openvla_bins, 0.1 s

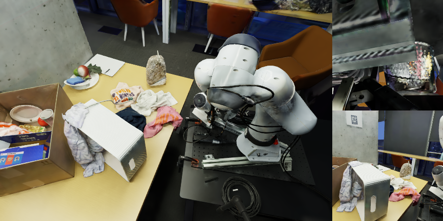R 332 -20 1173, 50 9 86, -67 -59 45, 89. Camera 980, 0 -61 -79

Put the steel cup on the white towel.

128 128 129 128 127 127 242
